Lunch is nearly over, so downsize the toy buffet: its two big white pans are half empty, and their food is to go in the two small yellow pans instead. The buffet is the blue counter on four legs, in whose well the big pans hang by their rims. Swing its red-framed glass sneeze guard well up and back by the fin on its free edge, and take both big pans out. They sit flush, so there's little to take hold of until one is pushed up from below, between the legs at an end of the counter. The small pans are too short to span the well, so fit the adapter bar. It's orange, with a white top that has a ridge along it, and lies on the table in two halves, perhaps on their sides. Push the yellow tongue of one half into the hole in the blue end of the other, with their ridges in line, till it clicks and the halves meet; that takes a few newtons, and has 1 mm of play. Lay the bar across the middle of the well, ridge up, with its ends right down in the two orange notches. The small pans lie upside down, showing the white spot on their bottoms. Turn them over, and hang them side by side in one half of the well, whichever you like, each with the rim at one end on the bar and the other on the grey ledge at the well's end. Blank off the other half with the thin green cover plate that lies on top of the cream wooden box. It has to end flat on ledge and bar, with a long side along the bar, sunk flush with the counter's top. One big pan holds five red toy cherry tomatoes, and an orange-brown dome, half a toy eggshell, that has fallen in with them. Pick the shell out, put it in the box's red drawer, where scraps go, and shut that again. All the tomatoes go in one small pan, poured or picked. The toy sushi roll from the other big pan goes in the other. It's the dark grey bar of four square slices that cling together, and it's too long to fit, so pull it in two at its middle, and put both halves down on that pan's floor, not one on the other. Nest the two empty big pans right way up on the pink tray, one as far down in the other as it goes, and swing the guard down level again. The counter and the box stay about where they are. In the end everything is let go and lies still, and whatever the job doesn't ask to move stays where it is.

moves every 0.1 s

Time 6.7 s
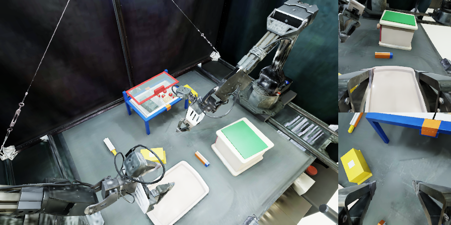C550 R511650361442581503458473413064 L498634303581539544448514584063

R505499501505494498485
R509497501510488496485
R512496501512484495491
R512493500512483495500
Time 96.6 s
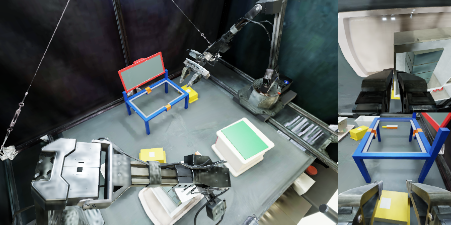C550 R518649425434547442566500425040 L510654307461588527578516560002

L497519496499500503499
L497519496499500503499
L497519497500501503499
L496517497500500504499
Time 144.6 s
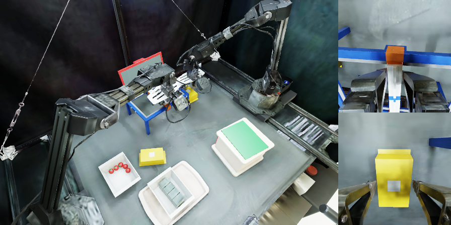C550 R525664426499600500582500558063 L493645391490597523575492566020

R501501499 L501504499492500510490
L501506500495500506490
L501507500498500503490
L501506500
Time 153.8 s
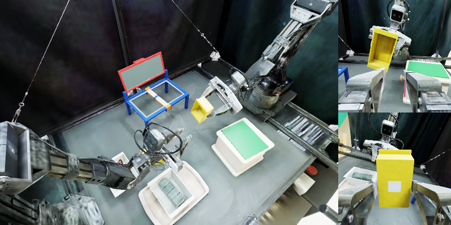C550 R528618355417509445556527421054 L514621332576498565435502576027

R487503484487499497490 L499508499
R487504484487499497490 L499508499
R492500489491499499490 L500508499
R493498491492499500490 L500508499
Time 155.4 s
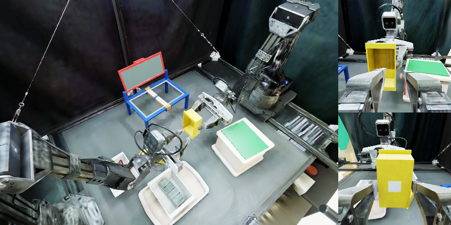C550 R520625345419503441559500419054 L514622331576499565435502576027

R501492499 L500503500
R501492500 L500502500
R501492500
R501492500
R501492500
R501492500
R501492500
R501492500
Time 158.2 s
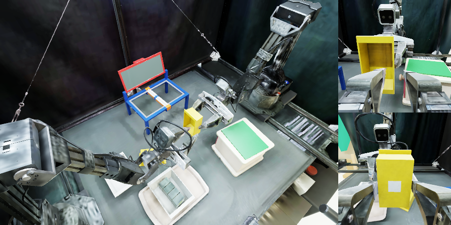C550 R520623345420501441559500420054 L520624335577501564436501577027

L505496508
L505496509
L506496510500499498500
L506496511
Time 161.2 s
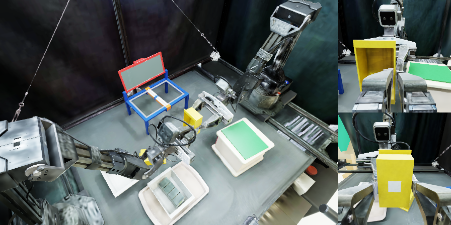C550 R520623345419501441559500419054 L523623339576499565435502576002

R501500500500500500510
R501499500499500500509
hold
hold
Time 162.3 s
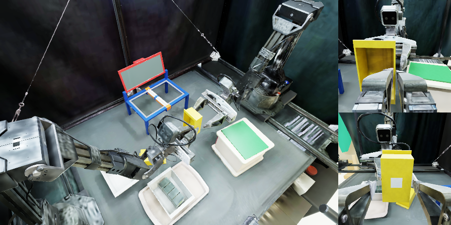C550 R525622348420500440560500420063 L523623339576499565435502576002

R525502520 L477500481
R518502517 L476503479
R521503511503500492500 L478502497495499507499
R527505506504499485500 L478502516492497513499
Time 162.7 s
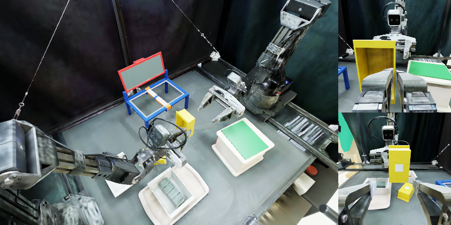C550 R533621352420504440560498420063 L516621336575502566434502575002

R522506503504499486500 L482503519493497513499
R526507499504498485500 L480503524492496514499
R529508499505498482500 L482499526491496516499
R524508499504498485500 L486499521493497513499
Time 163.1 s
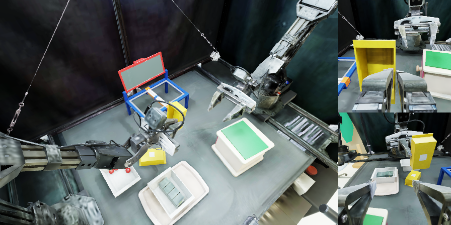C550 R542621351424519438562490422063 L508620345569521569430498571002

R526510499505498484500 L484498524492497513499
R528511500505498481500 L483499527490497516499
R523509499504498485500 L486498522493497512499
R521508499505498484500 L485500522492498513499
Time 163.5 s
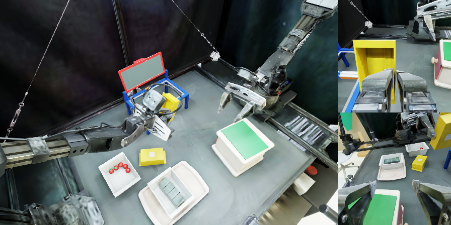C550 R551624352431536437561482423063 L502619353562538569428494569002

R523506498506498482500 L485501524490499515499
R527507497508498479500 L481502529488498518499
R528508497509497479500 L479504531487497519499
R526507497510498479500 L481508528485499518499
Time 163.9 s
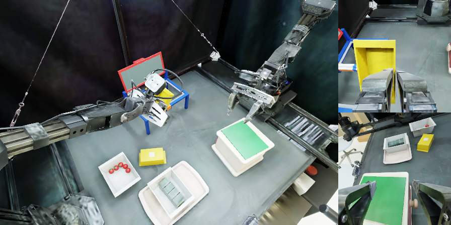C550 R561626351444556440557474422063 L496619362551558564428489568002

R525506497511498479500 L483511527484499518499
R524506497512498480500 L483513526483499517499
R522505498513498480500 L483514525483500517499
R521506498514498480500 L483514524483500517499
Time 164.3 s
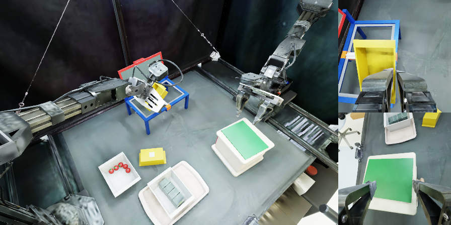C550 R570628351461575447553472420063 L489622371537578551429488570002

R520506498515498481500 L483514524483500517499
R520506498515499481500 L483515524482501516499
R519505498516499482500 L483515524482501516499
R518506498517499482500 L482515524481501515499
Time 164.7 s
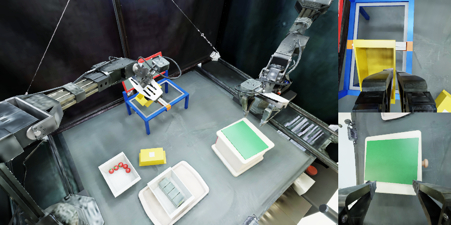C550 R577630351479590462548475416063 L483626380521592532432490573002

R518505498517498483500 L482514524481501515499
R517504498517498483500 L483518523483500513499
R516504498516498484500 L485522519486500511499
R510502498512499489500 L490516512491500508499
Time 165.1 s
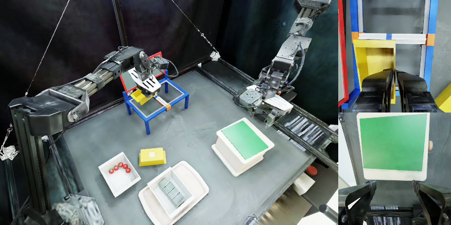C550 R583631351497598480545483412063 L477632387507599514433494574002

R510502499513499489500 L495508505495501504499
R513502499515498488500 L499502502
R515503499518498486500
R514502499518498485500
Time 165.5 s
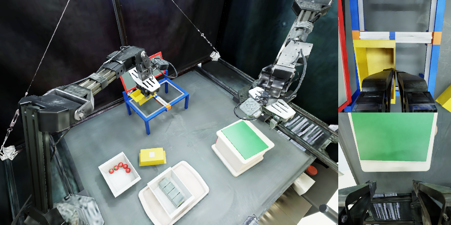C550 R587632351512599498544493411063 L476633388505599512434494575002

R507504497513498489500
R500506496508499494500
R497507496505499496500
R497506496504499497500
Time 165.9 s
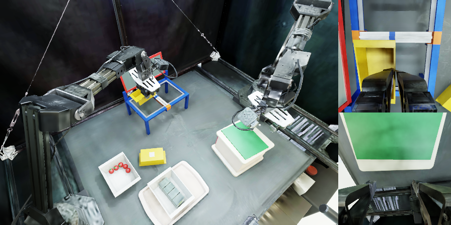C550 R588635351519598508545498411063 L476634388504599511434494575002

R496506496504499497500
R495506496503499497500
R496504497502499498500
R497502498
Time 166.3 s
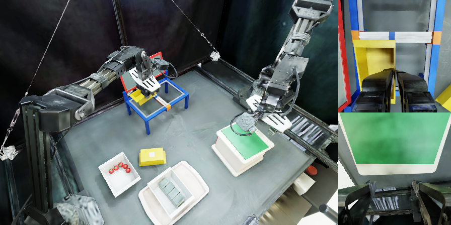C550 R588637350521597511545500411063 L476634388505599511434495575002

R498500499
R498500499
R498500500
R498500500
R498500500
R498500500
R498500500
R498499499
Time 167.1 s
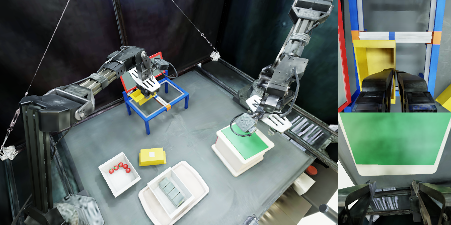C550 R588637349521597511546500411063 L476634388505599511434494575002

R498499500
hold
hold
R497503499 L500505499500500502499
R495506498 L498510499500500504499
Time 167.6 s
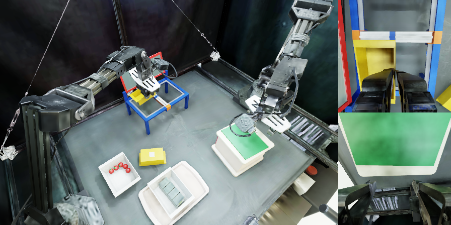C550 R587637349522597511546500411063 L476634388504599512434494575002

R493508497 L499513499500500503499
R493508497 L500515497
R493508497 L500515496497500503499
R493508497 L499513496496500505499
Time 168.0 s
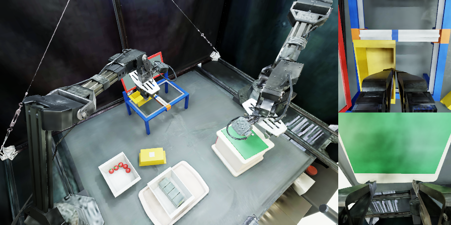C550 R585640348522597511546500411063 L475638389500599511435492575002

R491505496 L500513497495500506499
R490502495 L502511500494500506499
R489502495 L502512501496499505499
R488502495 L501513501498499503499
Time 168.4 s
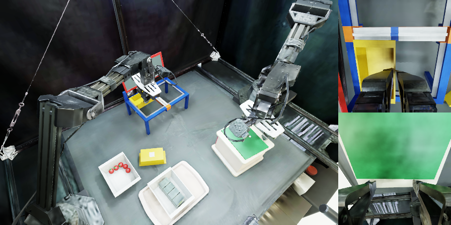C550 R583640347522597511546500411063 L474642389494600505435492576002

R488502495 L501514501
R488502496 L500514502
R488502495 L500511500
R487502495 L498508499
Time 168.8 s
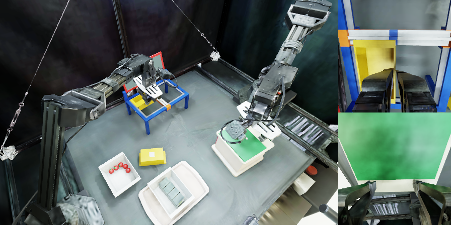C550 R580640345522597511546500411063 L475645389494600505435492576002

R487502495 L498506499
R487502495 L498506499
R487502496 L498506499
R487502496 L498505499
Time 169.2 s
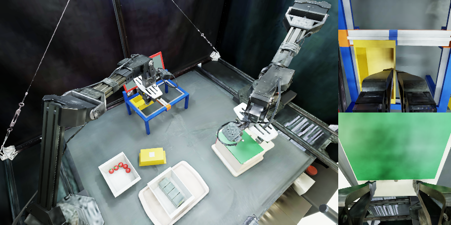C550 R577640343522597511546500411063 L475645389494600505435492576002

R487502495 L498505499
R487502496 L498505499
R487502496 L498505499
R487502496 L498505499
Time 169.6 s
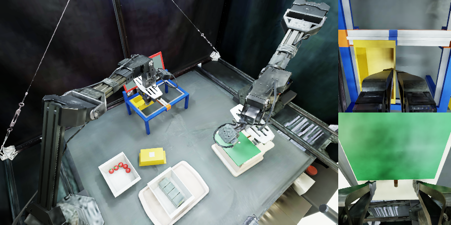C550 R573640342522597511546500411063 L475645389494600505435492576002

R490503498 L498503499
R493502499 L498503499
R496496501 L498502499
R498492501 L498502499
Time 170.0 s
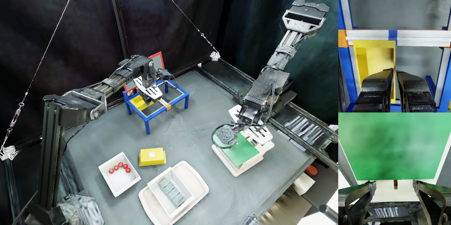C550 R572640341522597511546500411063 L475646389494600505435492576002

R499488502 L498502499
R500487502 L498502499
R501486501 L498502499
R501486500 L498502499
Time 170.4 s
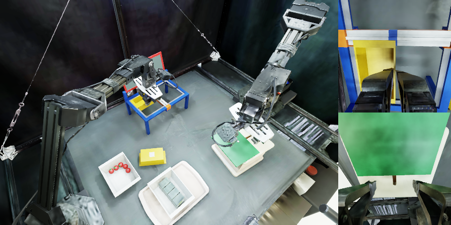C550 R572638342523597512546500411063 L475646389494600505435492576002

R500487501 L498502499
R501487500 L498502499
R501489500 L498502499
R500492500 L498502499
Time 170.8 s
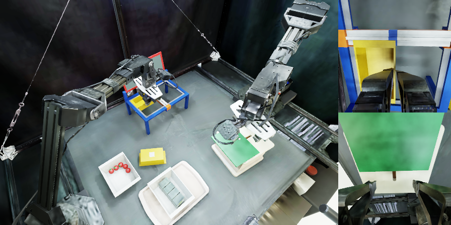C550 R573635342523597512546500411063 L475646389494600505435492576002

R500494500 L498502499
R499495499 L498502499
R499495499 L498502499
R500495500 L498502499
R500496500 L498502499
R500496500 L498502499
R500496500 L498502499
R500495500 L498502499
R500495499 L498502499
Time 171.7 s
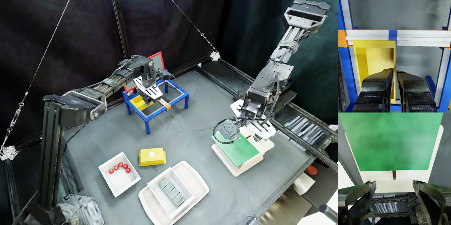C550 R573634342522597512546500411063 L475646389494600505435492576002

R500497500 L498502499
R500497500 L498502499
R500497500 L498502499
R500498500 L498502499
R500498500 L498502499
R500497499 L498502499
R500497499 L498502499
R500498500 L498502499
R500498500 L498502499
R500497500 L498502499
R500498500 L498502499
R500498500 L498502499
R500497500 L498502499
R500497500 L498502499
R500498500 L498502499
R500497500 L498502499500500500514
R500498500 L498502499500500500511
R500498500 L498501499499500500507
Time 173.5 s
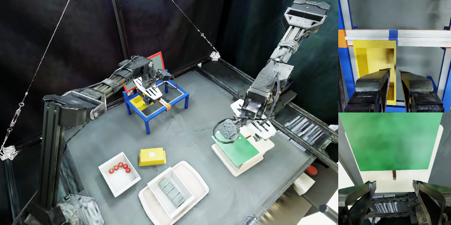C550 R573634342522597512546500411063 L475646389494600506435492576012

R500497500
R500497499
R500498500 L500498500
R500497500 L501498500
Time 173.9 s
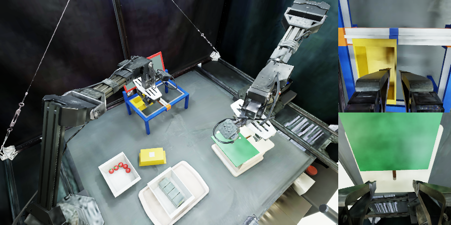C550 R573634342522597512546500411063 L474647389493600505435492576012

R500498500 L501498500
R500497500 L502480499
R500497500 L504463499
R500498500 L508454486501505499540
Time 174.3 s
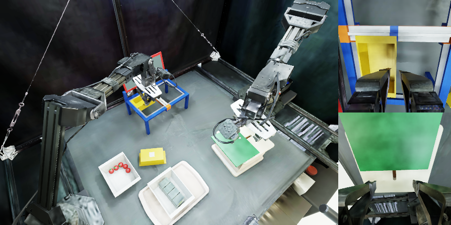C550 R573634342522597512546500411063 L474642388492600503435493576019

R500498500 L513451472501510498540
R500498500 L517461461501513497538
R500497500 L518475455500514498518
R500497500 L516485455499514498507
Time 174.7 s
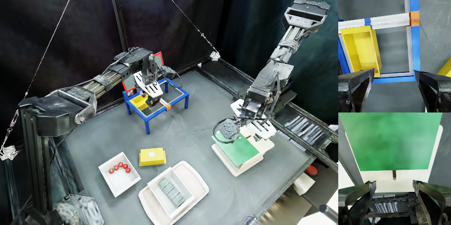C550 R572634342522597511546500411063 L478632377495600503446494584062

L511489468499510498500
L508495468499510498500
L507502464499511498500
L508504459499512498500
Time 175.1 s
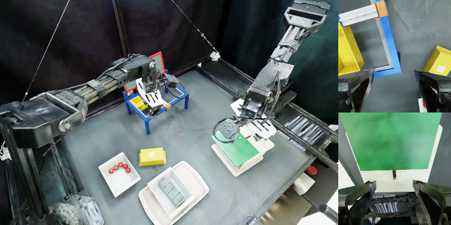C550 R572634342522597511546500411063 L480633366496600502457496590062

L509502467500510498500
L507505467500510498500
L505508463499511498500
L504511458499512498500
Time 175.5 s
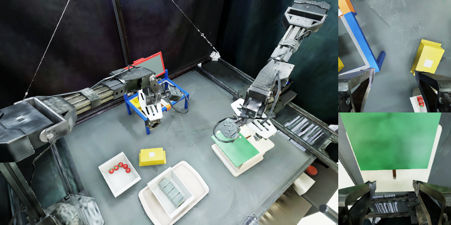C550 R572634342522597511546500411063 L482636354498600502468498595062

L505507467499510499500
L504513471499509499500
L502519469499508499500
L501523467499509499500
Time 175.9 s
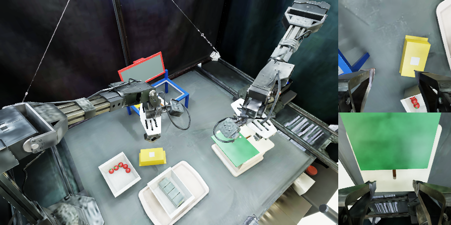C550 R572634342522597511546500411063 L483642345499600501478499598062

L502518473499507499500
L501518480499505499500
L501517484499504499500
L500517486499504500500
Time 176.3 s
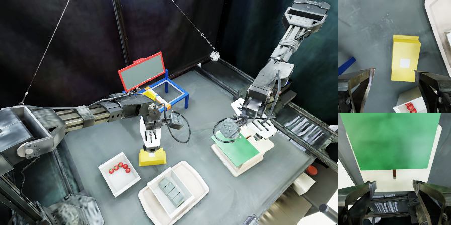C550 R572634342522597511546500411063 L483648339500600501484499599062

L501515488499503500500
L501513489499503500500
L500512490
L500511491
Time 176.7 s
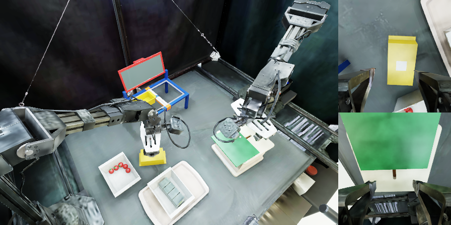C550 R572634342522597511546500411063 L483651337501600501486499599062

L501511491498502501500
L500512490498502501500
L500512490498503501500
L500510492498502501500
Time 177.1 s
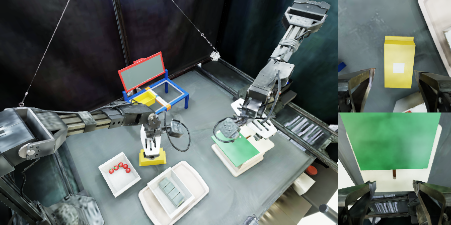C550 R572634342522597511546500411063 L483653336501600501487499599062

L500507493
L499506494
L500505494
L500505494
L500505494
L500505494
L500505494
L500505494
L500505494
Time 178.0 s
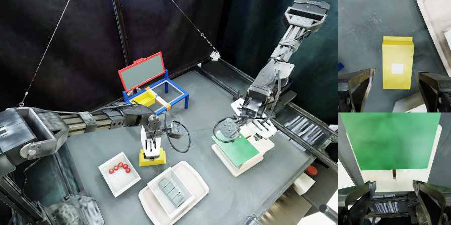C550 R572634342522597511546500411063 L484654335501600500488500599062

L500503496
L499502497
hold
hold
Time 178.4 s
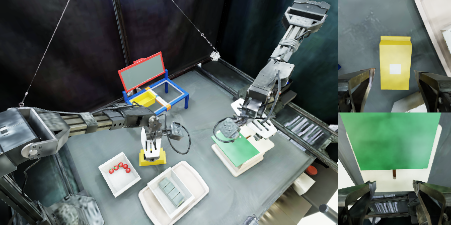C550 R572634342522597511546500411063 L483655334500600500488500599062

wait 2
L500507500
L500513500
L500515500
L499510500
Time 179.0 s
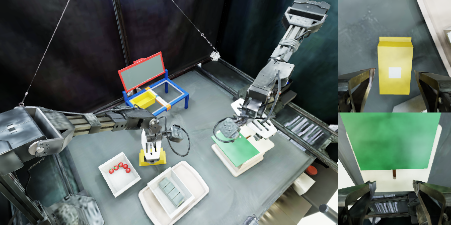C550 R572634342522597511546500411063 L483659334500600499488501599062

L499508500
L500508500
L500509500
L500509500
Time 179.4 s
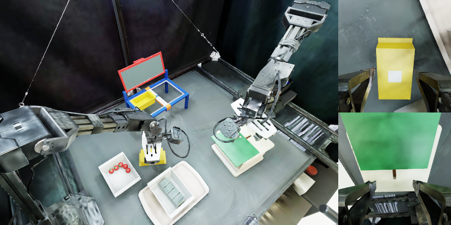C550 R572634342522597511546500411063 L483662334500600499488501599062

L500508500
L500508500
L500505500
L500502500
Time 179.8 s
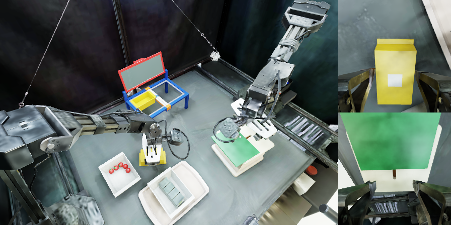C550 R572634342522597511546500411063 L483664334500600499488501599062

hold
hold
R495499499494500505463 L500500500500500500460
R491498499488501509463 L500500500500500500460
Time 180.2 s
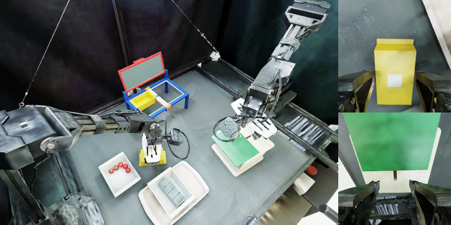C550 R572633341518598507546497411042 L483664334500600499488501599055

R489499501484501512476 L500500500500500500460
R487501503484502513494 L500500500500500500460
R486501503484502513500 L500490500500500500460
R486501503485502514500 L500480500
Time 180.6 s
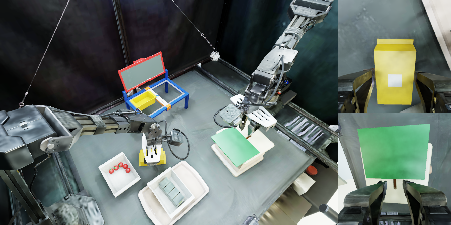C550 R567631340502599486546486412027 L483663333499600498488502599055

R486502503485502514500 L501471501
R486502503485502514500 L504465504
R485502503486502515500 L509470506508498492490
R485502502486502515500 L513476507513496487490
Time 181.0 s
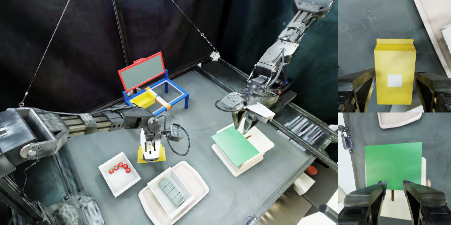C550 R561630340483593467547478415027 L484655334503600502488498599055

R485503502487502516500 L515480506516495484490
R484502503487502516500 L514482504516494483490
R484503503488502516500 L513483504516494482490
R483503503489502517500 L513483504515494481490
